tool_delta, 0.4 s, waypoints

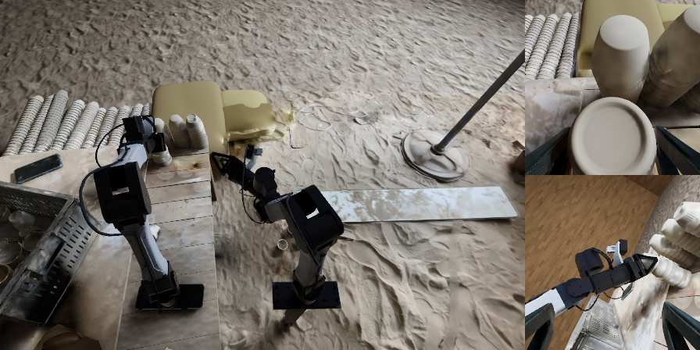R -121 700 551, -79 -15 59, 17 88 45, 88. L -401 809 718, -11 66 75, 99 0 14, 65. Camera 1427, 2 82 57, 100 -2 0

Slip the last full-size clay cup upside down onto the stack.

R500500500500500500501 L490500511500498498498
